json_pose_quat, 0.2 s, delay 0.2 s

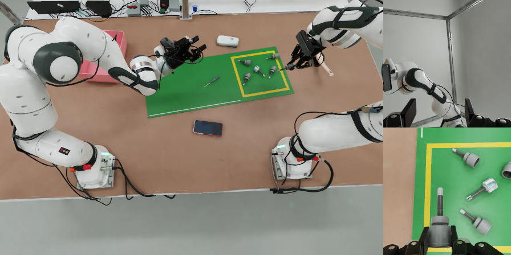R 424 -541 177, -7 32 -94, 99 16 -2, 30. L 424 -47 366, 14 -83 54, -9 54 84, 64. Camera -174 26 1018, 31 -2 -95, -4 -100 1
{"right": {"position": [0.424, -0.541, 0.177], "rotation": [0.132, -0.639, -0.751, -0.101], "gripper": 0.030}, "left": {"position": [0.424, -0.047, 0.366], "rotation": [0.876, 0.476, 0.039, 0.071], "gripper": 0.064}}

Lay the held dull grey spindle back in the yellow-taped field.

{"right": {"position": [0.432, -0.557, 0.123], "rotation": [0.152, -0.627, -0.753, -0.128], "gripper": 0.000}, "left": {"position": [0.424, -0.047, 0.365], "rotation": [0.876, 0.476, 0.040, 0.071]}}
